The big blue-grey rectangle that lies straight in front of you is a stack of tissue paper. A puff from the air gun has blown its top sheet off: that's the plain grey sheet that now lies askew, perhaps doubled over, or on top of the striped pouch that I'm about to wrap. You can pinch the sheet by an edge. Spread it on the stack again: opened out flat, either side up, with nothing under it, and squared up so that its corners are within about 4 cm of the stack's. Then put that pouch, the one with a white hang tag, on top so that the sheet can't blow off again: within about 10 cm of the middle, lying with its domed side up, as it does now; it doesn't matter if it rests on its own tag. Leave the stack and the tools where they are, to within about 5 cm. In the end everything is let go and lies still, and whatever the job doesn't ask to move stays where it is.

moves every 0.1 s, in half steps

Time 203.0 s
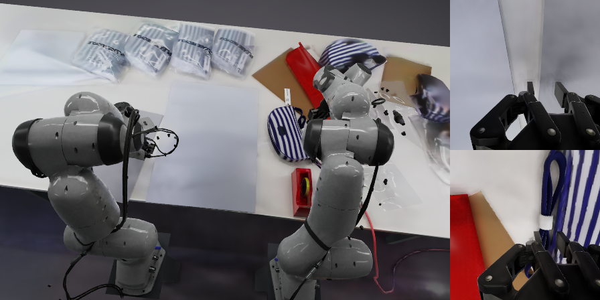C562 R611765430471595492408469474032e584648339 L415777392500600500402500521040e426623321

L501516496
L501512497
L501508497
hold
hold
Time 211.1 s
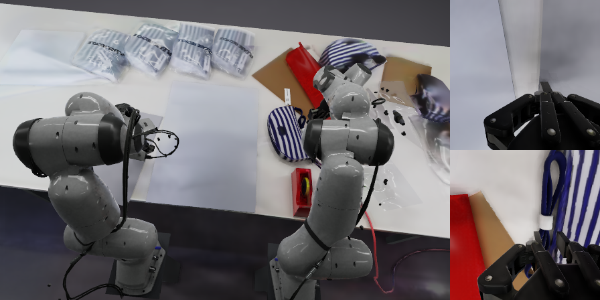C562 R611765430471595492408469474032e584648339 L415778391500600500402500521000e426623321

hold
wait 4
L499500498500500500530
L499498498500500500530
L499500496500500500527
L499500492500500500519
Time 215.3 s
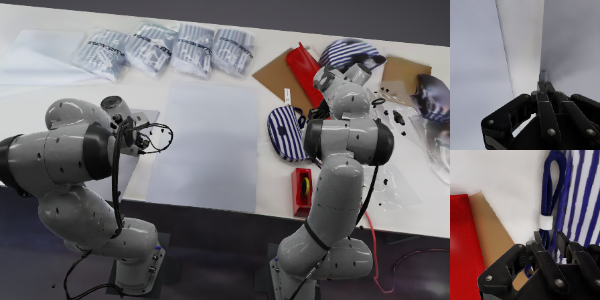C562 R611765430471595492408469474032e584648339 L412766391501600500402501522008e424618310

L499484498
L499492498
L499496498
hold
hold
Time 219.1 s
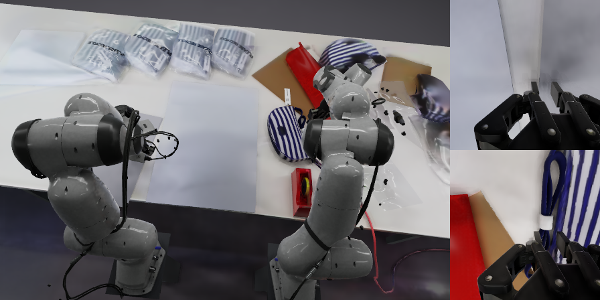C562 R611765430471595492408469474032e584648339 L414778389500600500402500521028e426623321

L499500496
L501500496
L501500496
hold
hold
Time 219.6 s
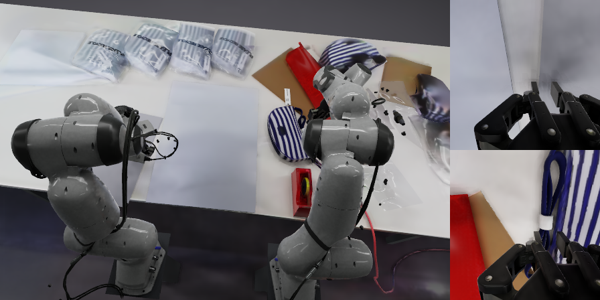C562 R611765430471595492408469474032e584648339 L414779389500600500402500521028e426623321

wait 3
L501498496
L499496492
L499496492
L498496494
L499494496500500500472
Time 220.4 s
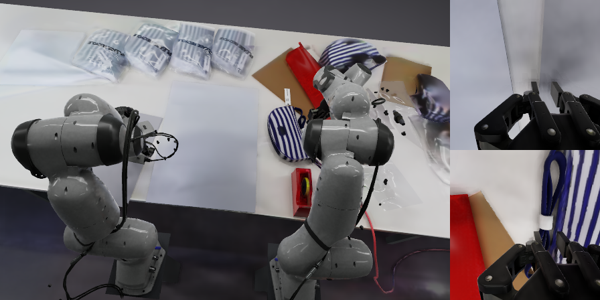C562 R611765430471595492408469474032e584648339 L414779388500600499402500521028e426623321

L499494498500500500472
L499494498500500500475
L499494498500500500484
L499494498500500500492
L499494498500500500491
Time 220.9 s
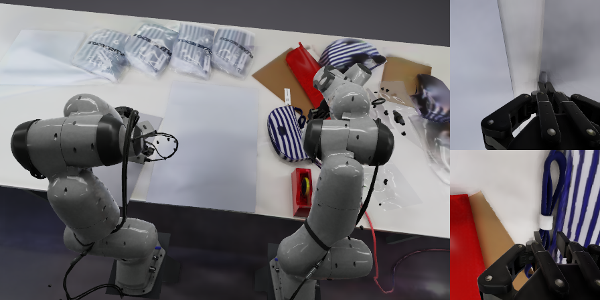C562 R611765430471595492408469474032e584648339 L414779388500600500402500520008e426622320

L499496498500500500491
hold
hold
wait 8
L498488501
L496474501
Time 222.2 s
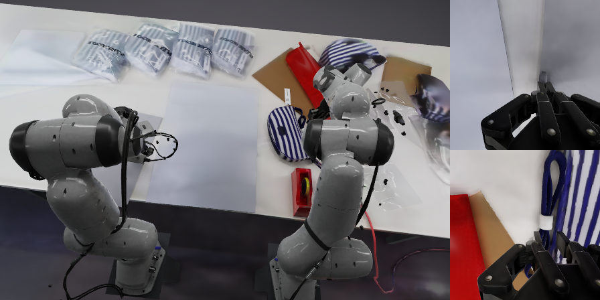C562 R611765430471595492408469474032e584648339 L414778388500600500402500520008e426622319

L494456502
L492442503
L495444504
L499448503
L501464502
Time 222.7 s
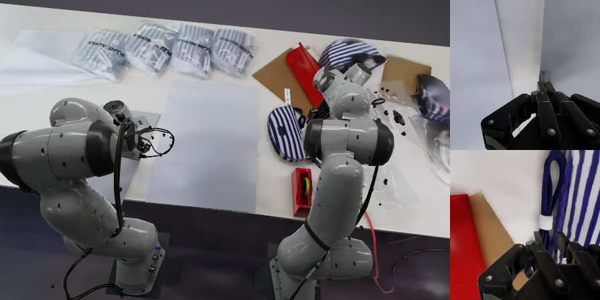C562 R611765430471595492408469474032e584648339 L412770388500600500402500522008e424619312

L502476499
L504488499
L503494497
L503498497
L504498499
hold
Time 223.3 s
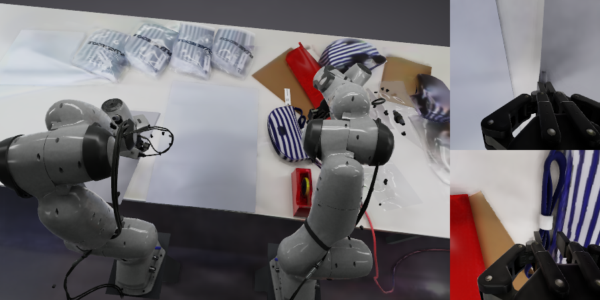C562 R611765430471595492408469474032e584648339 L412768388500600500402500522008e424618309

hold
L502498499
L504498499
L504498501
hold
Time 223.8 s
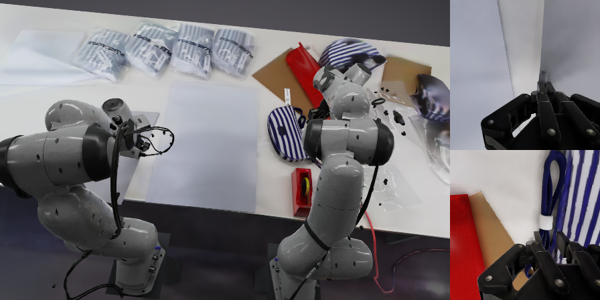C562 R611765430471595492408469474032e584648339 L412768388500600500402500520008e424618309

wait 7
L499510511
L500518523
L499530540
L499544558
L500556568
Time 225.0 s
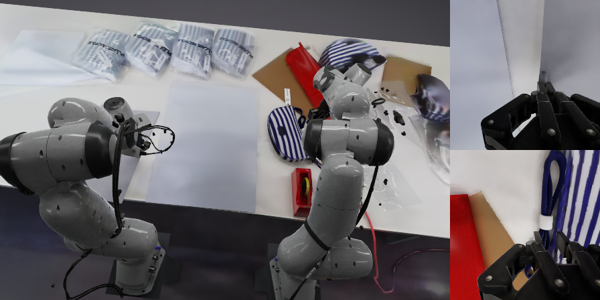C562 R611765430471595492408469474032e584648339 L412768390499600499402499520008e424619311

L503564571
L506564561
L505562553
L505548540
L502534531
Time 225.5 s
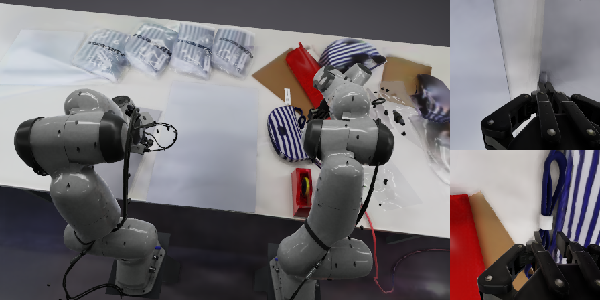C562 R611765430471595492408469474032e584648339 L413776397498600498402499520008e426624323

L503524527503502497514
L501516523505502496509
L503514522505502496509
L503514520
L501498516
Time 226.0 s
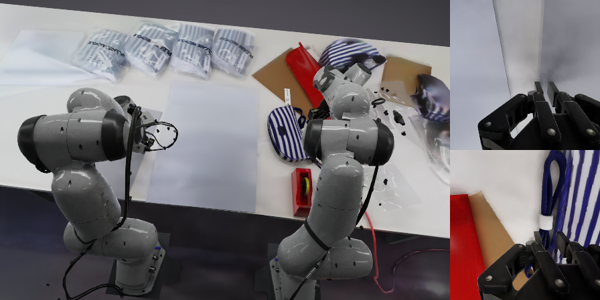C562 R611765430471595492408469474032e584648339 L413777399499600499402500521017e426625324

L498480511
L503466533
L508456554
L510460547
L514470561
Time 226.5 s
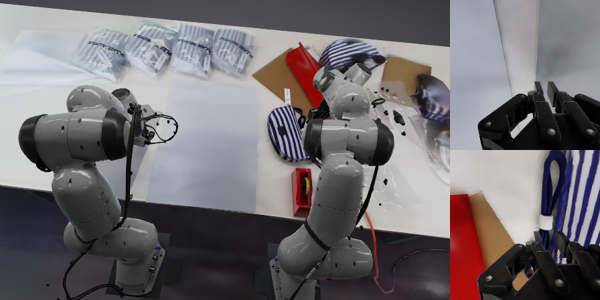C562 R611765430471595492408469474032e584648339 L414773407500600502402500522017e427625326

L517484568
L518494578494498500500
L520504588494496500500
L519508593494496502500
L520510595494496502500
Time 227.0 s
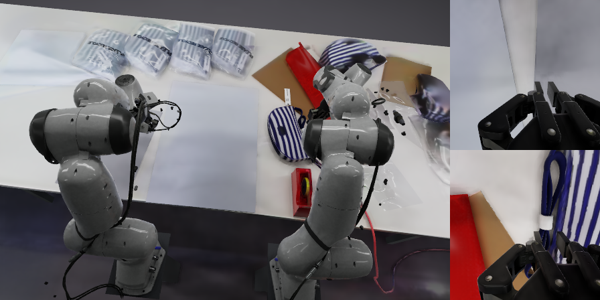C562 R611765430471595492408469474032e584648339 L417770420500600502403500523017e427628331

L520508595494494502500
L520508597494494500500
L518506591494494500500
L513506569494496500500
L511512557494496502500
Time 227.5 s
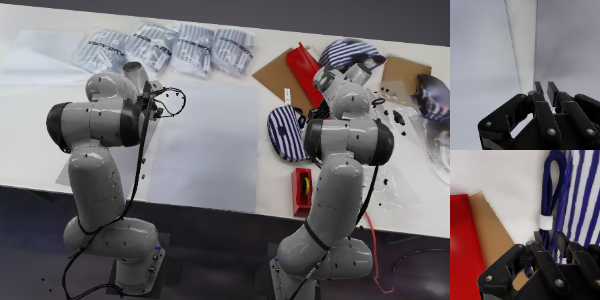C562 R611765430471595492408469474032e584648339 L420771437500600502403500523017e429636341

L508514548494494502500
L508516542496494501500
L508514535496494501500
L508512529496494499500
L505510521494494500500
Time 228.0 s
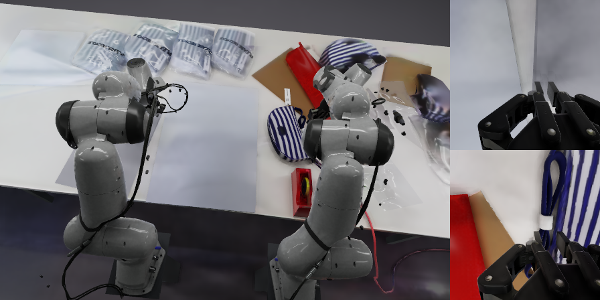C562 R611765430471595492408469474032e584648339 L421774444500600502403500523017e430641346

L504510518494496500500
L503512516494496502500
L503512514496494501500
L504512511496494501500
L502508506496494501500
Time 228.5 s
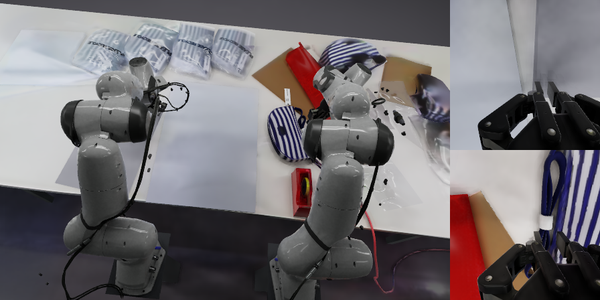C562 R611765430471595492408469474032e584648339 L422776448500600501403500523017e430645349

L501504504496496501500
L500500500496496501500
L501498497496496499500
L501496497496496499500
L501498496496496499500
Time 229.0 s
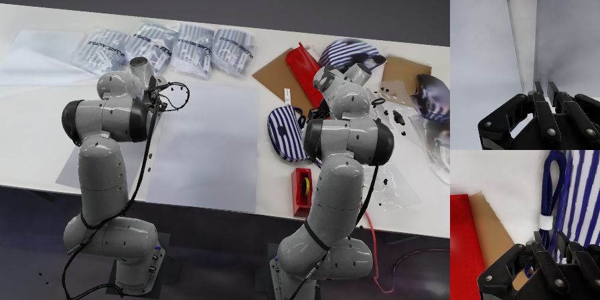C562 R611765430471595492408469474032e584648339 L422777448500600501403500523017e430645349

L499498498496496501500
hold
hold
hold
hold
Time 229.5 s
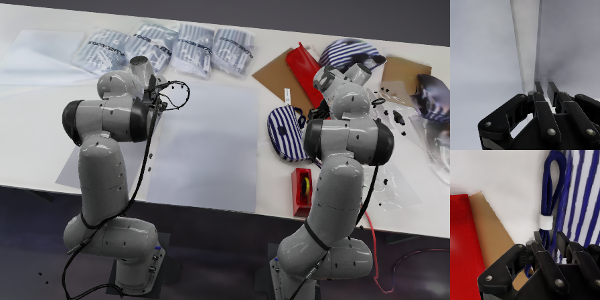C562 R611765430471595492408469474032e584648339 L422776448500600500402500521017e430646349

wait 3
L494500496
L490500491
L490506491
L490512491
L493518492
L494520494
L494516496
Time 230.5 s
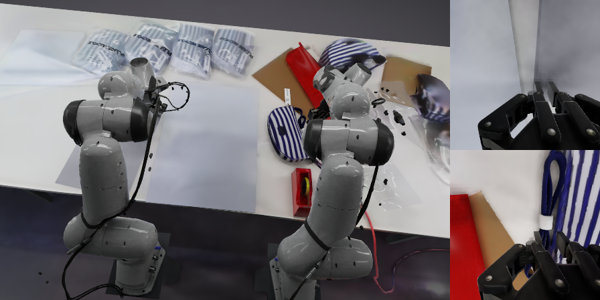C562 R611765430471595492408469474032e584648339 L422779447500600498402500521017e430646350

L495510498
L496504501
L495502504
L495500504
L495500504
L494500502
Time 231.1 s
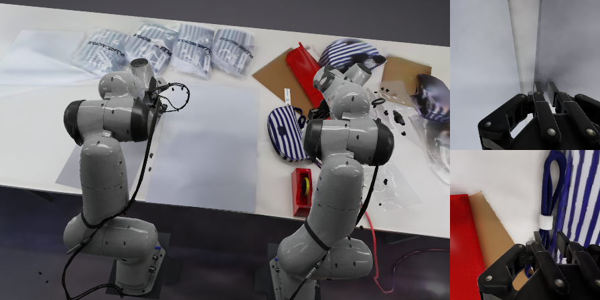C562 R611765430471595492408469474032e584648339 L422779447500600498402500521017e430647350

L496502499
L497502497
L496502495
L499500496
L499500496
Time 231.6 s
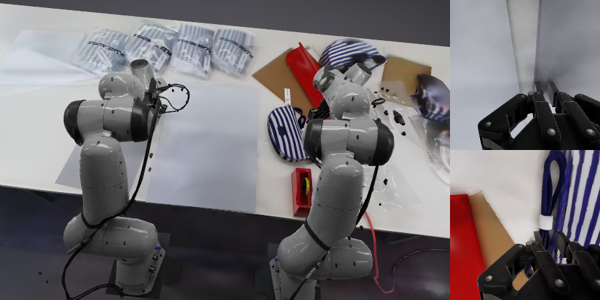C562 R611765430471595492408469474032e584648339 L421780447499600500402500521017e430647350

hold
hold
hold
hold
hold
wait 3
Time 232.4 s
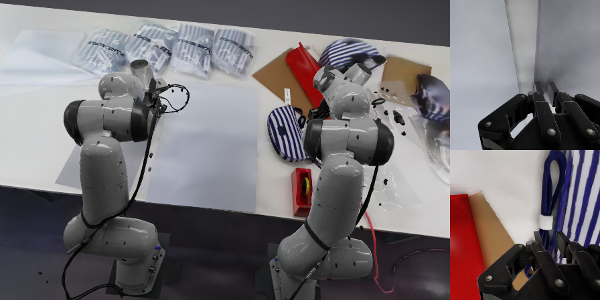C562 R611765430471595492408469474032e584648339 L421780447499600499402499521017e430647350

L502496499499500498482
L502496499499500498482
L502496499499498498485
L502498499499498498491
L504500499499498498491
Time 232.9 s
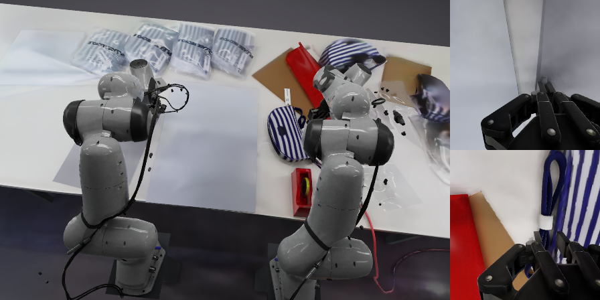C562 R611765430471595492408469474032e584648339 L421779447499600500402499521008e430647350

L505500496499500498491
L505500496
L503500497
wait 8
L500488500
L498478501
L494458502
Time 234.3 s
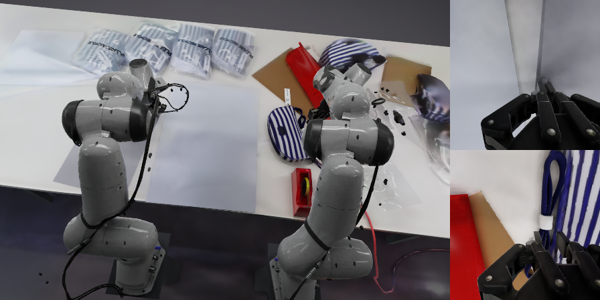C562 R611765430471595492408469474032e584648339 L421778447500600500402500521008e429646349

L490440501
L487436500
L487438500
L487450498
L489464498
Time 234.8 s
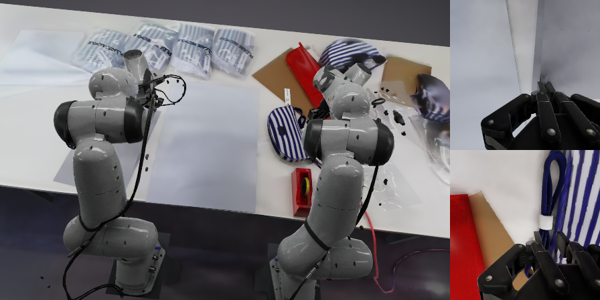C562 R611765430471595492408469474032e584648339 L420767448501600500402501521008e428641346

L489478498
L489488498
L490494497
L490498497
L490500497
L490500497
L490500497
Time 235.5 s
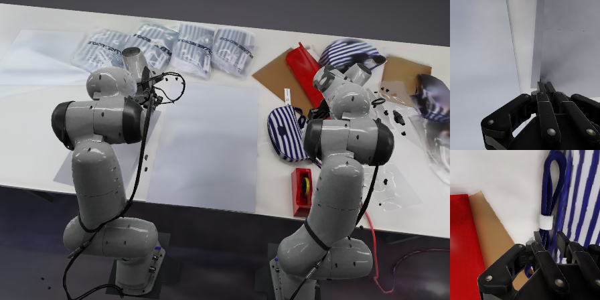C562 R611765430471595492408469474032e584648339 L420765448502600500402502521008e428640345

L491500499
L494500500
L496498501
hold
hold
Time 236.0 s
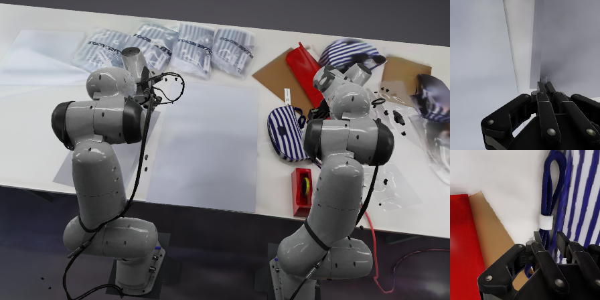C562 R611765430471595492408469474032e584648339 L419765447501600499402501521008e428640345

hold
hold
hold
hold
hold
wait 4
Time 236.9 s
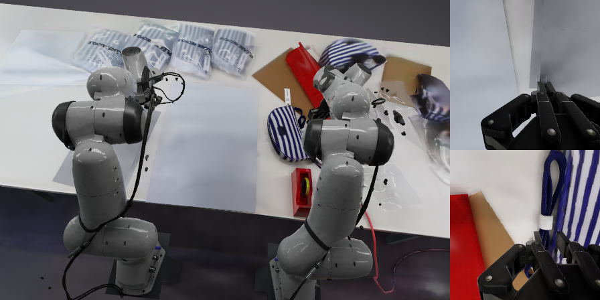C562 R611765430471595492408469474032e584648339 L419765447500600500402500522008e428640345

hold
hold
L489482504501500502491
L477462506501500504491
L455428511503500508491
L439400512503500509491
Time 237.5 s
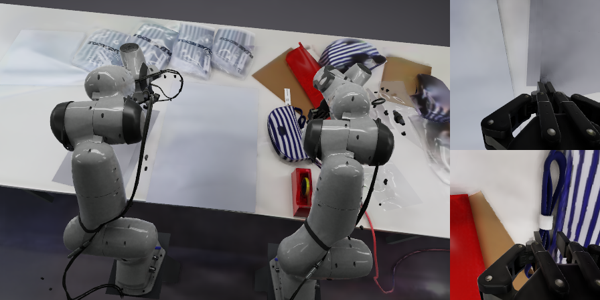C562 R611765430471595492408469474032e584648339 L415759449497600500402497521008e428639343

L415384516501500510491
L399378520501500510491
L378396527503502509491
L363416532503504508491
L351452534502506506491
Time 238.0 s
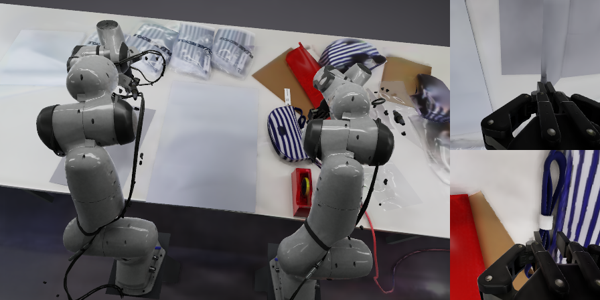C562 R611765430471595492408469474032e584648339 L394738453490599502402490519008e424636340

L342478539500506506491
L340518546500506506491
L343548554501508508491
L352582555501508508491
L361604556501508508491
